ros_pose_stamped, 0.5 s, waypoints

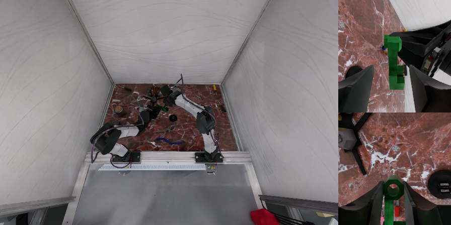R 408 3 139, 61 0 -79, -39 -87 -31, 26. L 336 71 154, 92 -36 -19, 5 -35 93, 48. Camera -178 4 964, 51 -1 -86, 0 -100 1
right_pose: {position: {x: 0.4084, y: 0.0032, z: 0.1388}, orientation: {x: -0.914, y: 0.244, z: -0.313, w: 0.085}}
right_gripper: {position: 0.0261}
left_pose: {position: {x: 0.3363, y: 0.0706, z: 0.1540}, orientation: {x: 0.696, y: 0.331, z: 0.438, w: 0.464}}
left_gripper: {position: 0.0475}

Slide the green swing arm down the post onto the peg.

right_pose: {position: {x: 0.4084, y: 0.0031, z: 0.1387}, orientation: {x: -0.914, y: 0.244, z: -0.313, w: 0.084}}
right_gripper: {position: 0.0000}
left_pose: {position: {x: 0.3529, y: 0.0643, z: 0.1516}, orientation: {x: 0.694, y: 0.333, z: 0.438, w: 0.465}}
left_gripper: {position: 0.0479}
